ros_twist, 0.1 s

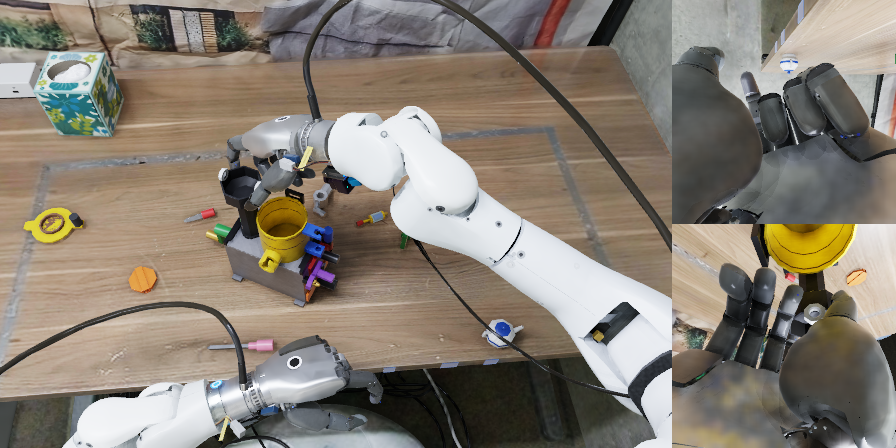R 519 84 223, -19 70 -69, 96 28 2, 55, tips -68 131 239, -67 203 238, -92 134 186, -105 129 163, -107 127 139. L 236 -73 65, -7 -63 -77, 70 -58 41, 22, tips -70 145 218, -69 178 219, -36 153 135, -15 153 131, 1 157 123. Camera 23 -17 876, 55 -3 -84, -5 -100 0

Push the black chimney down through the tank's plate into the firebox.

right_twist: {linear: {x: 0.004, y: 0.003, z: 0.018}, angular: {x: 0.02, y: -0.05, z: 0.00}}
right_gripper: {position: 0.072}
right_thumb: {thumb_x: 0.000, thumb_y: 0.000, thumb_z: 0.000}
right_index: {index_x: 0.000, index_y: 0.000, index_z: 0.000}
right_middle: {middle_x: 0.000, middle_y: 0.000, middle_z: 0.000}
right_ring: {ring_x: 0.000, ring_y: 0.000, ring_z: 0.000}
right_little: {little_x: 0.000, little_y: 0.000, little_z: 0.000}
left_twist: {linear: {x: 0.000, y: 0.000, z: 0.000}, angular: {x: 0.00, y: 0.00, z: 0.00}}
left_gripper: {position: 0.023}
left_thumb: {thumb_x: 0.000, thumb_y: 0.000, thumb_z: 0.000}
left_index: {index_x: 0.000, index_y: 0.000, index_z: 0.000}
left_middle: {middle_x: 0.000, middle_y: 0.000, middle_z: 0.000}
left_ring: {ring_x: 0.000, ring_y: 0.000, ring_z: 0.000}
left_little: {little_x: 0.000, little_y: 0.000, little_z: 0.000}
